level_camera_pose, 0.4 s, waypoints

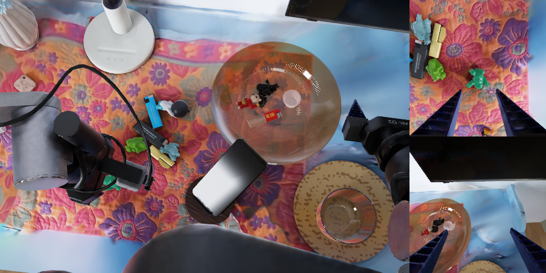R 303 651 223, 9 59 80, 99 2 -12, 103. L -194 811 132, 14 99 -4, -28 0 -96, 58. Camera 878, 0 97 26, 100 0 0
R576663306509559580599502488103 L451703283514599496472500404058

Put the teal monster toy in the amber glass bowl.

L453714283513599496470500404058
